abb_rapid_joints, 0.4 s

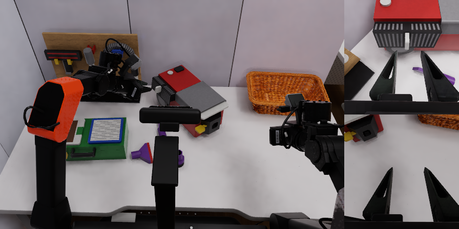R joints 4 56 -58 40 6 -5, 200 -310 210, 81 13 -58, 16 -99 0, 43. L joints -17 113 -88 8 -30 20, 447 98 153, 50 -71 -49, -82 -58 0, 31. Camera -385 -19 859, 70 2 -71, 3 -100 0
T_ROB_R: MoveAbsJ [3.6,55.6,-58.3,39.5,5.9,-5.5], vmax, fine, tool0;
T_ROB_R: g_MoveTo 42.8;
T_ROB_L: MoveAbsJ [-16.9,113.5,-87.9,7.6,-30.5,19.6], vmax, fine, tool0;
T_ROB_L: g_MoveTo 31.4;

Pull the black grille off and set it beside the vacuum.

T_ROB_R: g_MoveTo 44.1;
T_ROB_L: MoveAbsJ [-19.8,118.3,-90.6,4.6,-27.8,17.9], vmax, fine, tool0;
T_ROB_L: g_MoveTo 30.2;
